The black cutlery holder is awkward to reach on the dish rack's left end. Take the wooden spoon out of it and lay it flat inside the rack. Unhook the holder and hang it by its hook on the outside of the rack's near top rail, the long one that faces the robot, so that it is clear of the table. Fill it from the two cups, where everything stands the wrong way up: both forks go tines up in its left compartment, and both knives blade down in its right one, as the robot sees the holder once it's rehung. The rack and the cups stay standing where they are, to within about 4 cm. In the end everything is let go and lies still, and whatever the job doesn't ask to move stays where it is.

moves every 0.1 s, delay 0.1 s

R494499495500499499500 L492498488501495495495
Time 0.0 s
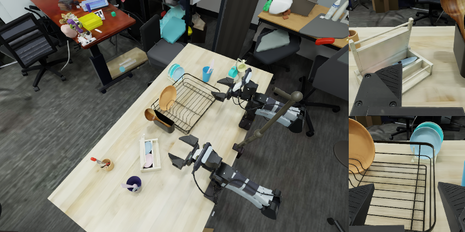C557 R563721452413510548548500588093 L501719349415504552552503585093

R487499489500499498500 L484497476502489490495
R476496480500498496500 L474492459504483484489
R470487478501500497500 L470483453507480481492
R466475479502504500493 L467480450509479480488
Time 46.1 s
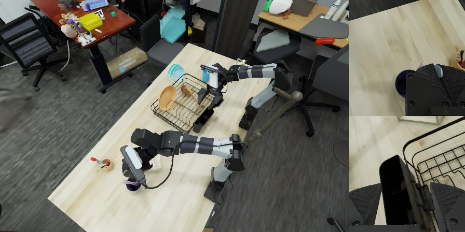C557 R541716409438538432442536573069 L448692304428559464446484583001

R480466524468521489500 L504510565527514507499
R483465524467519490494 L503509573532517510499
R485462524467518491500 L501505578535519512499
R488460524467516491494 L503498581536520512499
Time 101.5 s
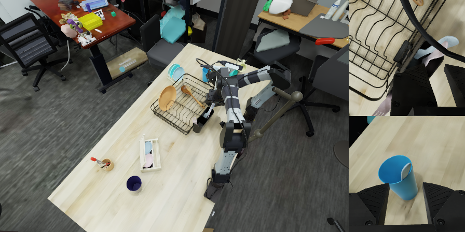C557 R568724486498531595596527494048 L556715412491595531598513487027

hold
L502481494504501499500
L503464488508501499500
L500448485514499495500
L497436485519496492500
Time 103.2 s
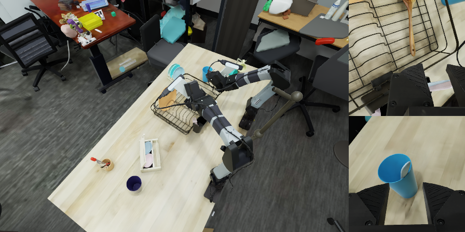C557 R567723486499535594595529490048 L527700415505564577572444542034

R503504511483517510500 L465461494532487472506
R508509509482518509500 L465459490533489473506
R510514511485515506500 L470460477533491474506
R511518513488511503500 L475461465533494474500
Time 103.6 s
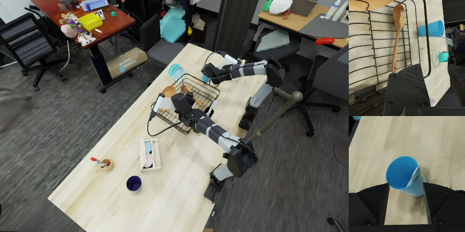C557 R565721490507548588588539472048 L512698410501543590541417539040

R511521517492507500500 L483463448532497475506
R508519521495504500500 L489464437532501476500
R503514521 L498467447528504483500
R500512520 L506469462523507489500
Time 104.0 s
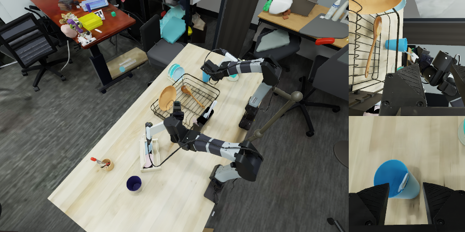C557 R568726495513555582584539461048 L500696391494517598507402517046

R499510513 L513470482515510497500
R499509508500499497500 L516473492510510503500
R500507505500499497500 L512480496506507505500
R501506505500499496500 L508488497504504505500
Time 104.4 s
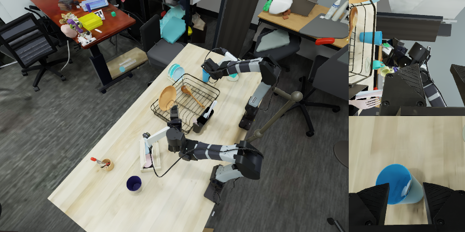C557 R568727498512555583583541461048 L501690385499503600498400503046

R502506504499500496500 L506492497502503504500
R502506504499500496500 L504495497502502504500
R502505504 L503497497501501503500
R502501503 L502497498
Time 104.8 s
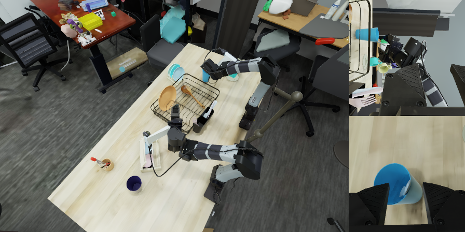C557 R568729498513556582584538461048 L502688385502500600500400500046

R501499502 L501498499
R500498501
R499498501
R499498501
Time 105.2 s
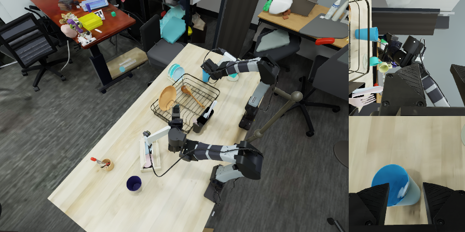C557 R568730499513556582585537461048 L503688385502500600502400500046

R500498501
R500498501
R499498501
R499498501
R499498501
R499498501
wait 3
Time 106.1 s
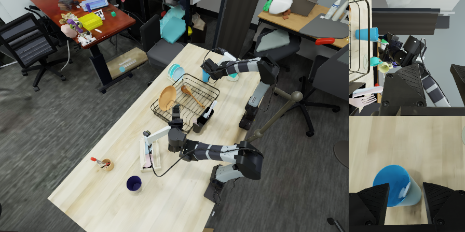C557 R568729499513556582584537461048 L503688385502500600502400500046

hold
R501500500501500500460
R501500500501500500460
R501500500501500500472
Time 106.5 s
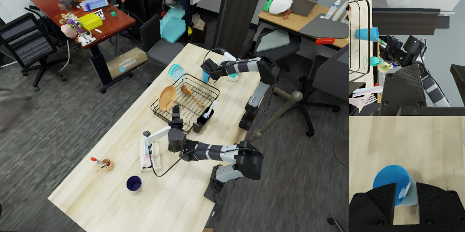C557 R568729499513555582584537461018 L503688385502500600502400500046

R501500499500500500492
R502501498
R503501498
R503502498
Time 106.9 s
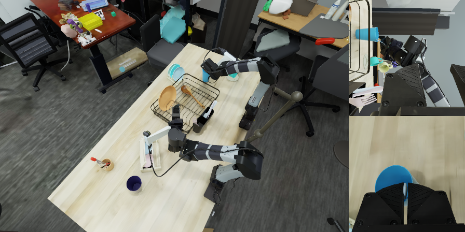C557 R568729499512555583584539462004 L503688385502500600502400500046

R503485498
R503469498
R504445497
R503425498
R505417496
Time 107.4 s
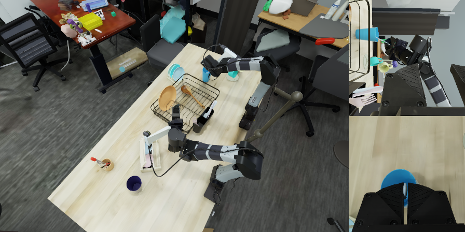C557 R567720500513555582584538461004 L503688385502500600502400500046

R508419494
R499446489496496502496
R488471485493492507496
R469502479489486515496
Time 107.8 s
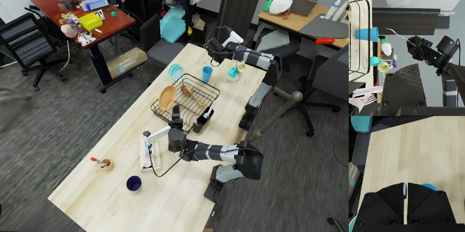C557 R566694500509553584582544463004 L503688385502500600502400500046

R451516476487481524496
R439516472487477532496
R433514471488476537496
R430506468489474539496
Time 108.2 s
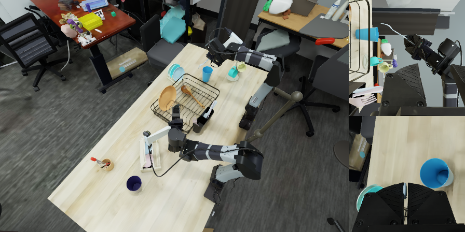C557 R557700495488563577579552469004 L503688385502500600502400500046

R428497466490473540496
R429487461491471541496
R431479457492470541496
R436471451493468540496
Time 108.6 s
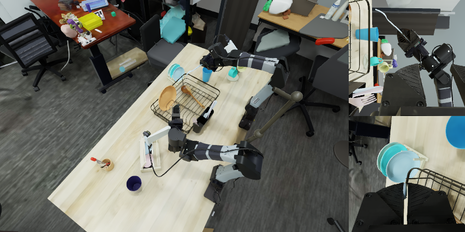C557 R543706486454563562567571477004 L503688385502500600502400500046

R440465447493466540496
R448460441495465539496
R455457437496463538496
R466454432498462536496
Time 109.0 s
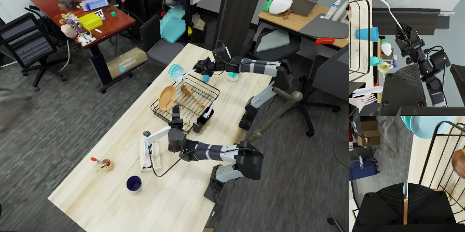C557 R530706473424550540549586485004 L503688385502500600502400500046

R473450428499461536496
R483448424501460535496
R490447421502458534496
R490448416503461531496
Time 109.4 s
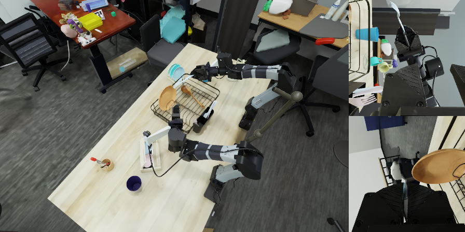C557 R524702457405530512529595492004 L503688385502500600502400500046

R489450413504464529496
R485457420504473523496
R482463433503483518496
R487471459502491513496
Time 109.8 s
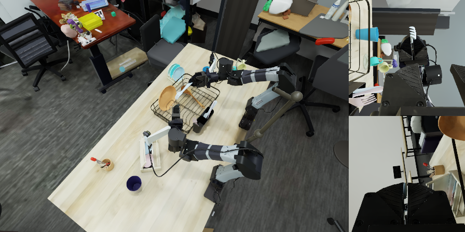C557 R519695433402511482511599499004 L503688385502500600502400500046

R493480481501496509496
R498482495500499508496
R499482498500499507496
R500483496500498507496
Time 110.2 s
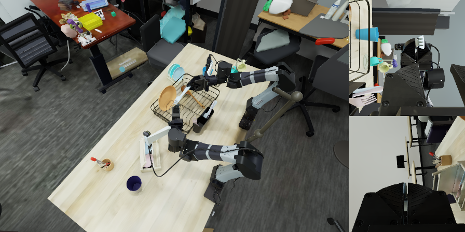C557 R517693426403507478507600500004 L503688385502500600502400500046

R500485495500497506496
R500486495501497506496
R500490496501498504496
R500493496501498503496
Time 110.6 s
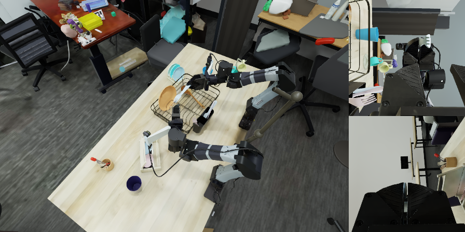C557 R517690427402503479503600500004 L503688385502500600502400500046

R500497497
R500499498
hold
hold
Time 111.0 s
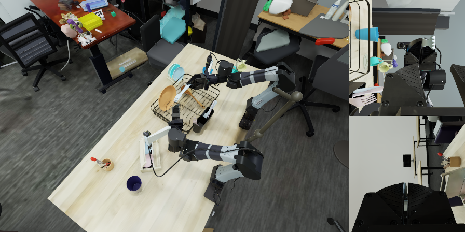C557 R517688426403501478501600501004 L503688385502500600502400500046

hold
hold
L503499512500501500500
L506499524500502501500
L507498536
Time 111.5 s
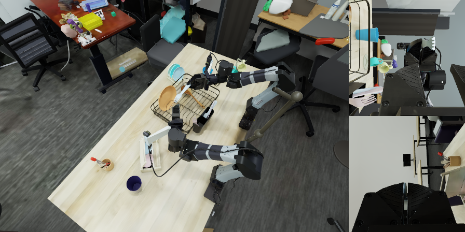C557 R517689426403501477501600501004 L503688385502500600502400500046

L507500542500502500500
L501502537
L497503532
L495502527
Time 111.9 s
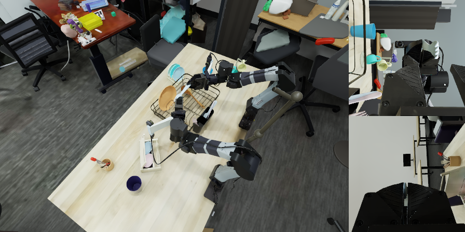C557 R517689426403501477501600501004 L507687397507500600502400500046

L496501524
L496502520
L496502516
L497502514
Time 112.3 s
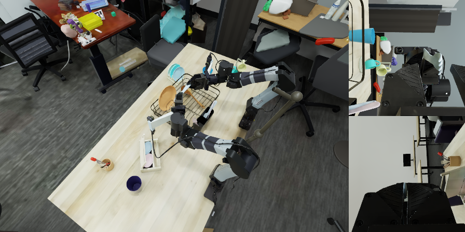C557 R517689426403501477501600501004 L507687403505500600502400500046

L498502514
L500502514
L500502515
L500502514
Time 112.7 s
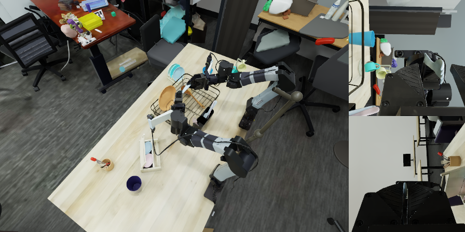C557 R517689426403501477501600501004 L506687406504501600501400500046

L499502511
L499502508
L499502506
L500501506
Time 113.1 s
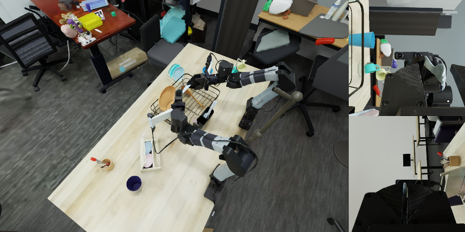C557 R517689426403501477501600501004 L506687408504501600501400501046

L501501506
L501501505
L501500502
hold
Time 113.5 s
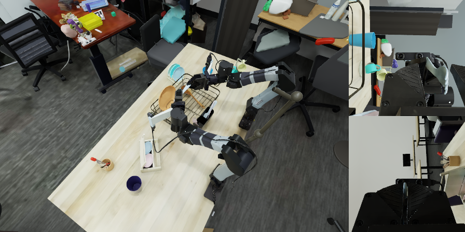C557 R517689426403502477501600501004 L506688409504501600502400501046

hold
hold
hold
hold
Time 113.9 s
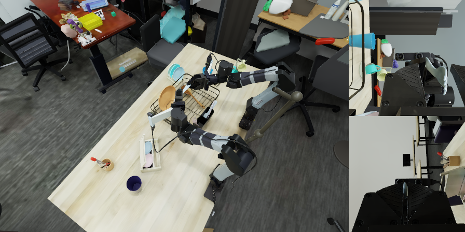C557 R517689426403502477501600501004 L506687409504501600503400500046

hold
L500500500500501500460
L500500500500501500460
L500500500500501500474
L500501500500500500491
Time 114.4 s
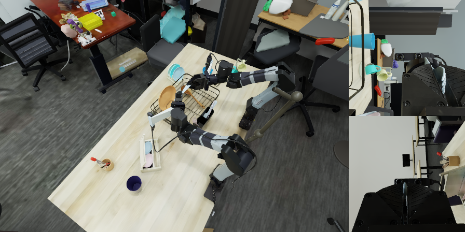C557 R517689426403502477502600501004 L506687409504500600503400500009

L499501500500500500492
L499501500500500500492
R501498500500500500531
R501499500500500500531
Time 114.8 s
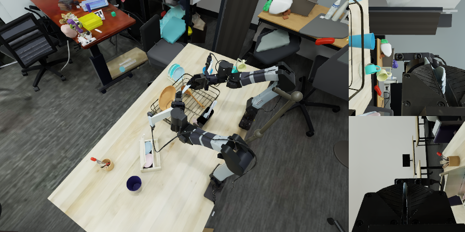C557 R517689426403502477502600501009 L506687410504500600503400500009

R517499504500500500521
R533499507
R547498524500505500500 L494500487499501501492
R551500536500509499500 L488500475498501502492
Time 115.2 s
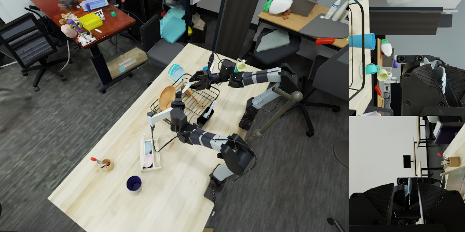C557 R522687429402500479500600501034 L506688410505500600503400500009

R544503550499514497506 L497502474492502507492
R536508556497517495506 L511503479487504512492
R532510560496518495506 L529502485482507517492
R531509562496519495500 L536505486479508519492
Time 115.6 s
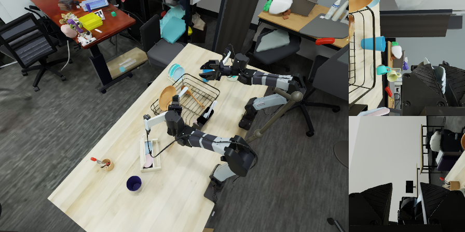C557 R537683448400498500498600503040 L502687403503508600511401507009

R526503552497516497500 L539516486475508519492
R521498541498512499500 L540526484471507519492
R511495521500506500500 L539531481468506520492
R504497507 L539531478467505521492
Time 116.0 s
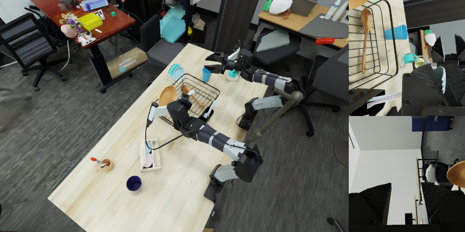C557 R545684467402501520501600500042 L513684402507527596536409523009

R501498499 L538529476467505522492
R500497498 L537528473467504523492
R500497498 L534526471467503524492
R500497498 L531525470467502525492
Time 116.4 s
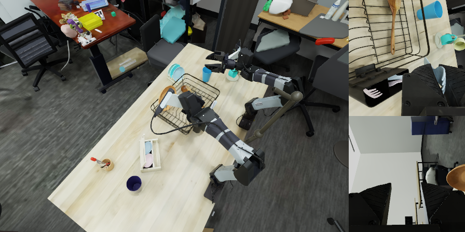C557 R546684468402501521502600500042 L526688400505554584558430541009

R500498498 L525523471468501526492
L519522472468501527492
L509525479468500527492
L502529485467499527492
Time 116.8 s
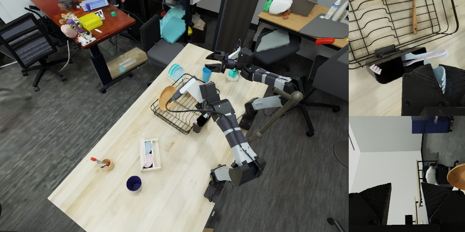C557 R546684468402501521501600500042 L539690398495573568577460549009

L495528488470497524492
L491523487474497522492
L488514483483496516492
L488507482489496510492
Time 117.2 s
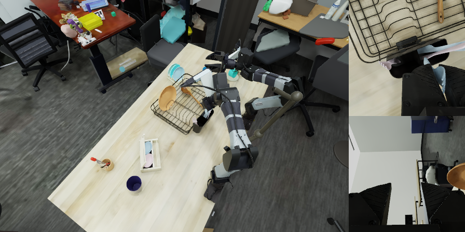C557 R546684468402502520502600500042 L542697400480585549585490552009

L490504482493496506492
L493503485494497504492
L495503487495498503492
L496503488496498502492
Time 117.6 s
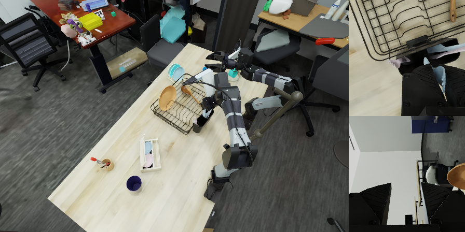C557 R546684467402501520501600500042 L540697398474586545584497554009

L497503490497498502492
L499502493
L500501495
L501500497
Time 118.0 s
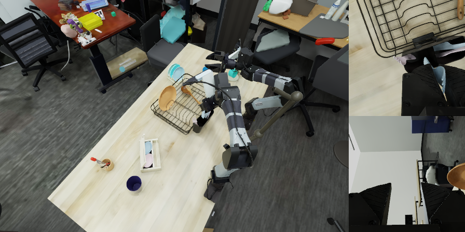C557 R546684467402501520501600500042 L539698396472586542584501555009

L501500498
hold
hold
hold
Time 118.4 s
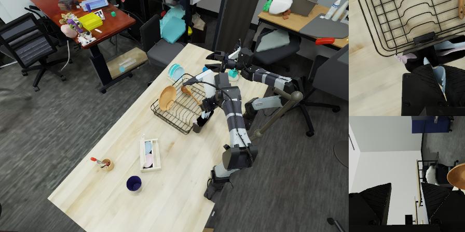C557 R546684467402501520501600500042 L539698396472586542584501555009

L500503500
L500502500
hold
hold
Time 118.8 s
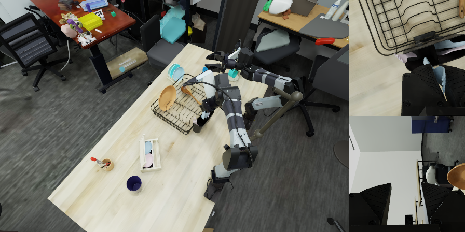C557 R546684467402501520501600500042 L540698395472587541583501555009

hold
L499506500502501497492
L498512499504501494492
L499525499507501492492
L499533502510501491492
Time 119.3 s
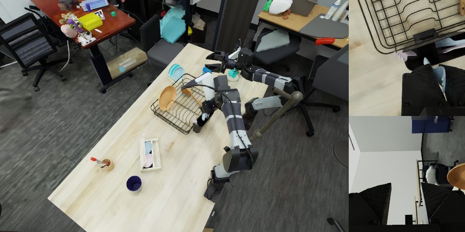C557 R546684467402501520501600500042 L539702394474587542583499556009

L501525507510502493492
L502522513511503494492
L503521514511504494492
L502524511511504494492
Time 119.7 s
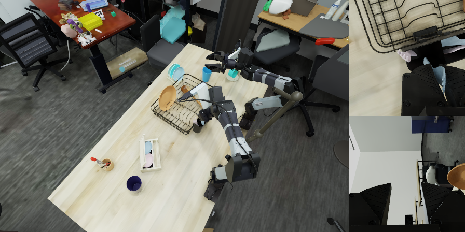C557 R546684467402501520501600500042 L539713392478586546582490557009

L502514510509504495492
L503509510508504496492
L504507510508504496492
L503510508507503497492
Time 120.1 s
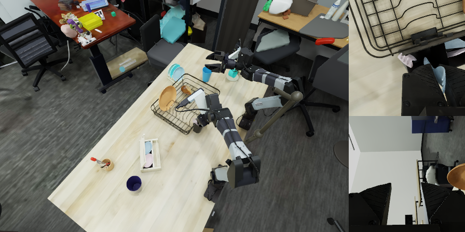C557 R546684467402501520501600500042 L539719392482583552581483556009

L502509507506503497492
L502507507505503497492
L502504506504503497492
L502504505504503497492
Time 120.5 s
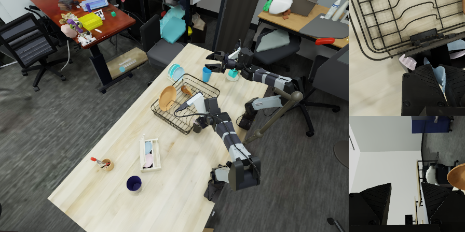C557 R546684467402501520501600500042 L538723392483582555581480555009

L502504505504503498492
L502506504504503498492
L502505504503503498492
L502502504503503498492
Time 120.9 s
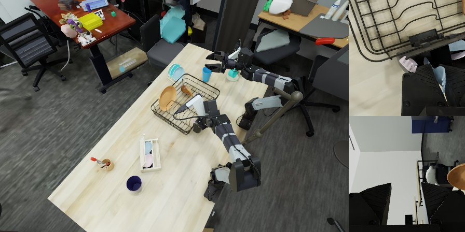C557 R546684467402501520501600500042 L538725392484581557581478554009

L502500504502503498492
L502499504502503498492
L502499503502503499492
L502499503502503499492
